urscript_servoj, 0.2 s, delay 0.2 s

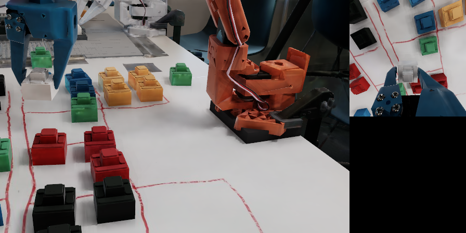R joints 11 27 -25 90 -8, 53 243 62, 3 0 -100, -36 -93 -1, 30. Camera -394 266 228, 83 -36 -43, -37 -93 6
servoj([0.1909, 0.4731, -0.4444, 1.5727, -0.1418])
rq_move(188)

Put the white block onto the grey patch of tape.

servoj([0.4071, 0.2245, -0.1294, 1.5125, -0.1401])
rq_move(216)
